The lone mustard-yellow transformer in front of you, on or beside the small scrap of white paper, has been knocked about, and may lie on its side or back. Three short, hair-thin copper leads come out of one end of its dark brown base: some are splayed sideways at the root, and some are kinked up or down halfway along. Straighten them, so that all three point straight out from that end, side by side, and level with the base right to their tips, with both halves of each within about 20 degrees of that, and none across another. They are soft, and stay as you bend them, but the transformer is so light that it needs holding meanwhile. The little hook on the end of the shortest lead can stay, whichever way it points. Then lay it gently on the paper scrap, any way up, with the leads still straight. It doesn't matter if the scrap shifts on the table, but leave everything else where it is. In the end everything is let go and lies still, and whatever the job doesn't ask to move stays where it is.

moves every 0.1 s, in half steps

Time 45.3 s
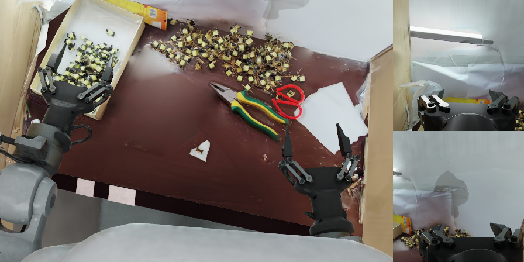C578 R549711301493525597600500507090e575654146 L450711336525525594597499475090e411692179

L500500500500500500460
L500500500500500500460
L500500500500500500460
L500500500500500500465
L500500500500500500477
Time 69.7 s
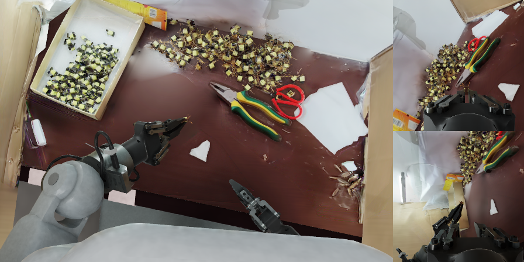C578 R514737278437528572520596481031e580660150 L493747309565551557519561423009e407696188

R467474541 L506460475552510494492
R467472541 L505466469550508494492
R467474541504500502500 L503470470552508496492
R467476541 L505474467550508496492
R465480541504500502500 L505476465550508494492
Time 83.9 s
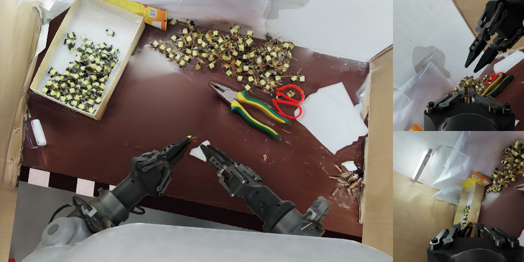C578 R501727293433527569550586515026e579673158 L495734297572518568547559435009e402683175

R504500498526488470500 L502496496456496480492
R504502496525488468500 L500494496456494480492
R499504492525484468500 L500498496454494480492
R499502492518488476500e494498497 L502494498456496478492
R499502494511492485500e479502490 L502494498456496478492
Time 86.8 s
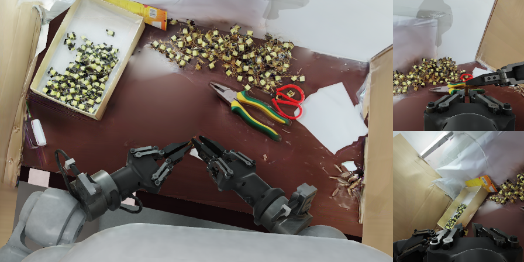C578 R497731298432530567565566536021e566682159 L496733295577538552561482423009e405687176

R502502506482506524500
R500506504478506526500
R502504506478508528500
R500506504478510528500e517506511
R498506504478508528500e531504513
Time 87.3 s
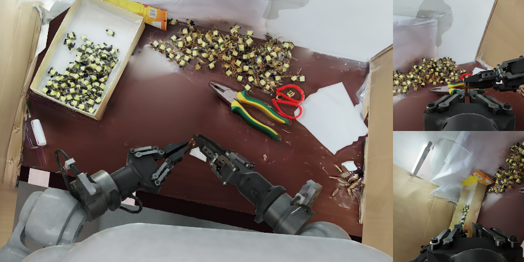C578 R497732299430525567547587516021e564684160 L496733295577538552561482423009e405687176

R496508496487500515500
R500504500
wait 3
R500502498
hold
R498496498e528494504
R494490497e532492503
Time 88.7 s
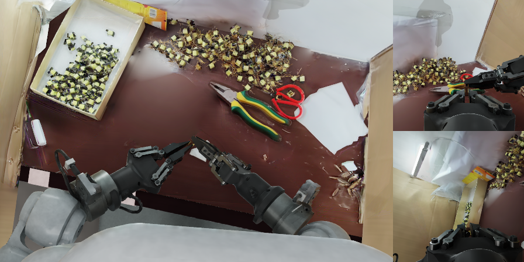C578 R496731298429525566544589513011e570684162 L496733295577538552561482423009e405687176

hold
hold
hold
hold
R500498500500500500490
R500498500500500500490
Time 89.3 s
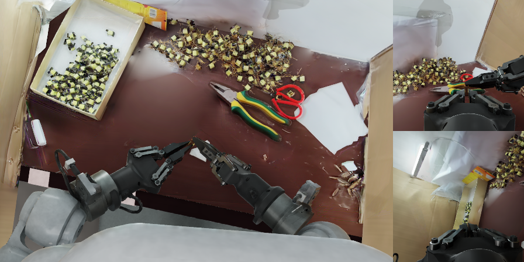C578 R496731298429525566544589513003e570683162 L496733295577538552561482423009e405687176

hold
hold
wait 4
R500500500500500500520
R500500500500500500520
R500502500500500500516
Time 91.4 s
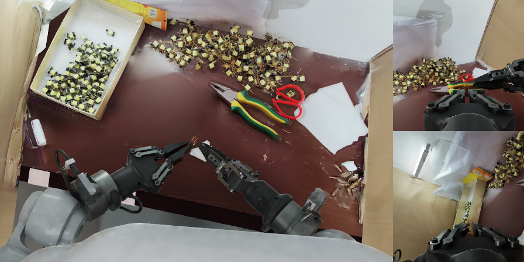C578 R500730294429525566544589513020e574679159 L496733295577538552561482423009e405687176

R509496493
R506498498
hold
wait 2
L502504498500502502492e500502502
L510516495501508508492e509512509
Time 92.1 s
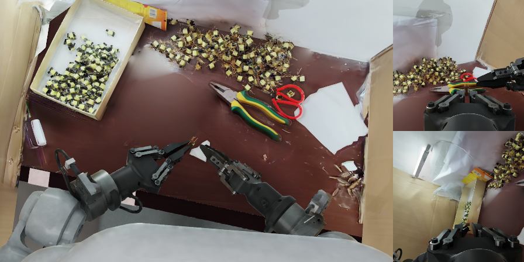C578 R500730294429525566544589513020e574678159 L496734294577539551560484422009e406687177

L519530490501518514492e519524516
L525542490502524520492e526534526
L523554492500524524492e533538531
L519560492498526528492e537542537
L512562497497526530492e540542543
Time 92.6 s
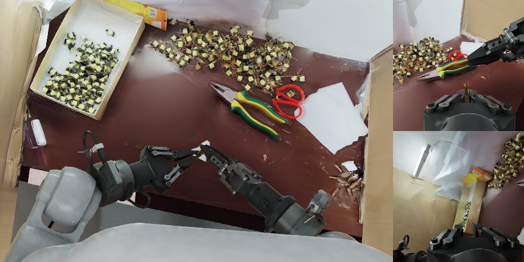C578 R501730294429525566544589513020e574678159 L501748292575557534544496410009e413696185

L506558503497522530492e540540547
L501552508494518529492e540536545
L497542508492514527492e538532545
L495532512494510523492e531526540
L497522510495506516492e523518530
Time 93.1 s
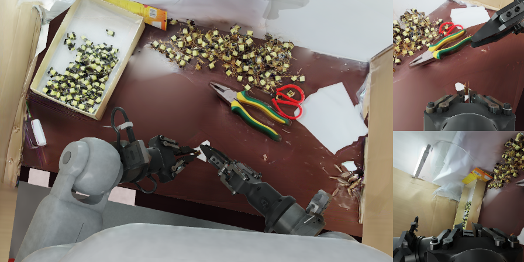C578 R501730294429525566544589513020e574678159 L499760294561576521532501405009e422704195

L499512506497504508492e513510517
L502504500e506504505
hold
hold
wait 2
L504508502
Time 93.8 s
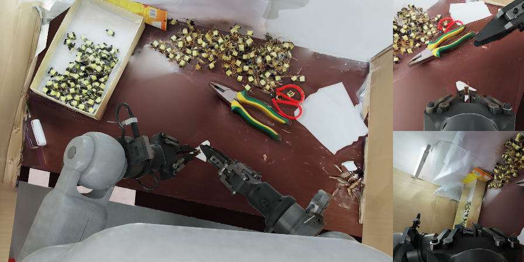C578 R501730294429525566544589513020e574678159 L499762294560578519530500405009e424706198

L508514503
L506514503
L506512499e483500509
L506512501e477500512
L504514500
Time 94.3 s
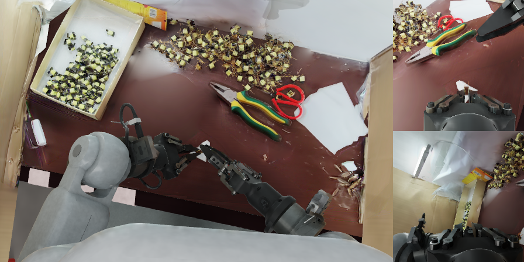C578 R501730294429525566544589513020e574678159 L500765295560578519530500405009e422706199

L504510500
L502508500
L502506500
L502504500e486500505
Le486500505
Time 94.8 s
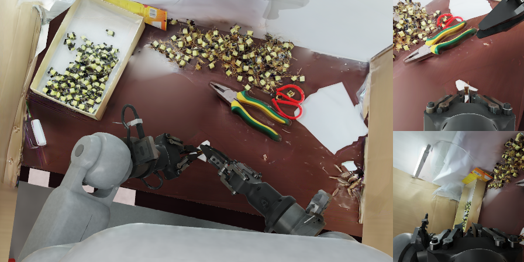C578 R501730294429525566544589513020e574678159 L501767295560578519530500405009e422706200

hold
hold
hold
R505496494500500500506 L502500500500500502516
R511494487500500500506 L502500500500500502516
R518492478 L498486500502500496513
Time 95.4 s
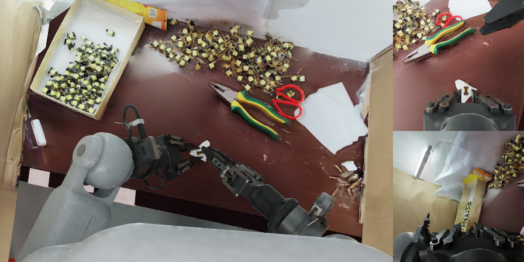C578 R502728292429524566543589514025e575676157 L501766294560578519530500405022e421706200

R524490472 L494474501503498492500
R524492472 L488460499505498488500
R518496478e525468492 L490454497505500488500e469486485
R513496483e526474496 L488458499505500490500e467488491
R509498483 L492466499503500492500
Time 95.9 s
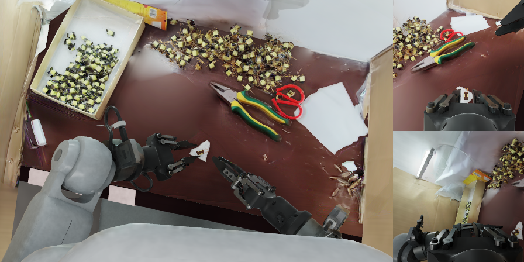C578 R507726287429524566543589514026e579668154 L499757294568570522531500405024e416703197

R505498490 L494478499
R505500494 L496482500502500498500
R504498496 L498482498502500496500
R504500496 L498482498e482494498
R504498498 L496484498502500498500e480494502
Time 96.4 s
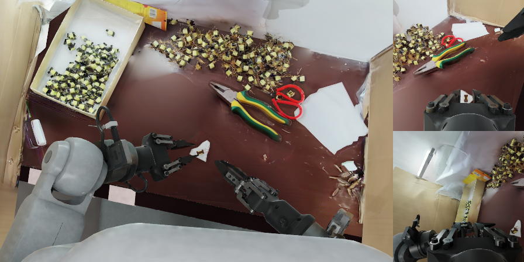C578 R508726286429525566544589513026e580666154 L498753294570568523531500405024e414702195

R504500498 L498482500
R502500496e512492503 L500484498502500496500
R502500496e514492503 L498486498
R499502494 L496494498
hold
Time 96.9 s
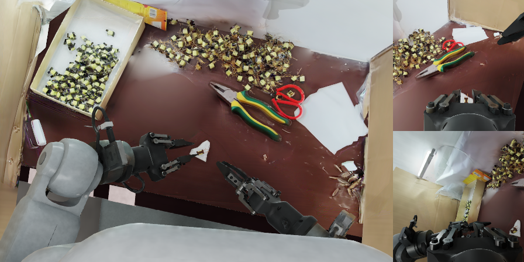C578 R508725285429525566544589514026e582665154 L498750294571566524531501405024e412701195

hold
hold
hold
hold
hold
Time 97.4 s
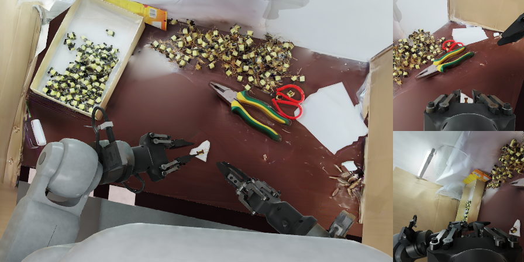C578 R508725285429525566544589514026e582665154 L498750294572566523531500405024e412701195

hold
hold
hold
hold
hold
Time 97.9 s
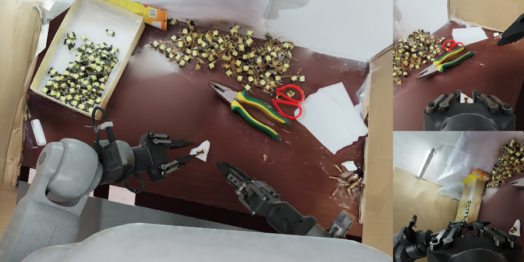C578 R508725285429525566544589513026e582665154 L498750294572566523531500405024e412701195

hold
hold
hold
hold
hold
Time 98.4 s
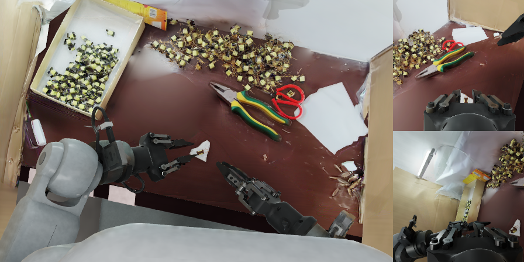C578 R508725285429525566544589513026e582665154 L498750294571566523531500405024e412701195

done
